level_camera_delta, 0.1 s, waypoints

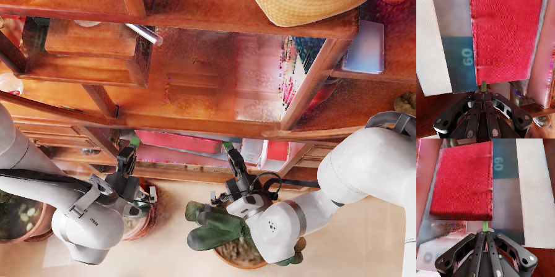R 54 1115 292, -39 11 92, -4 -99 11, 0. L -206 1114 299, 29 14 95, -3 99 -14, 0. Camera 1291, 0 96 27, 100 0 0

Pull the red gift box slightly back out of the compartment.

R503500497499497500501 L490503505501498498501
